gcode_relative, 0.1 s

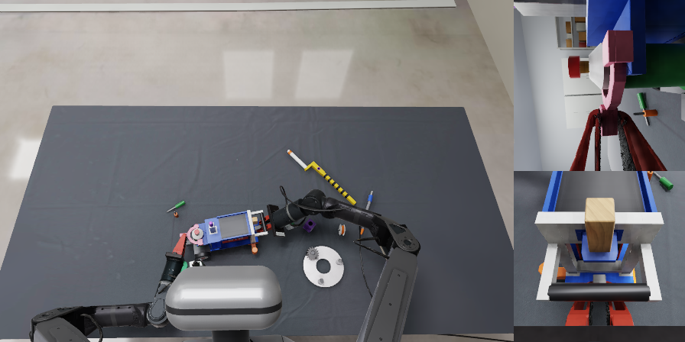R 420 -68 65, -12 70 -70, 99 17 0, 14. L 374 178 117, 97 -21 -13, -13 3 -99, 14. Camera 65 -30 1208, 45 -3 -89, -3 -100 2

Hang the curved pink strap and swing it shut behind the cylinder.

T1 G91 G1 X0.0 Y0.0 Z0.0 A0.0 B0.0 C0.0 S0.0
T2 G91 G1 X-0.5 Y-0.9 Z0.1 A0.0 B0.0 C1.1 S0.0
